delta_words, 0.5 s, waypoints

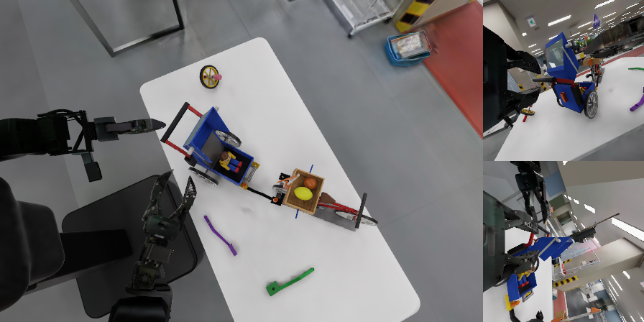R -165 634 121, 27 8 96, 87 41 -28, 45. L -230 643 269, 88 38 27, -44 87 22, 37. Camera 899, 0 97 24, 100 0 0

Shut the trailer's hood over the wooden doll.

R right 9 up 48 away 16 tipaway 9 cw 13 tipleft 9 open 1 L right 0 open 1
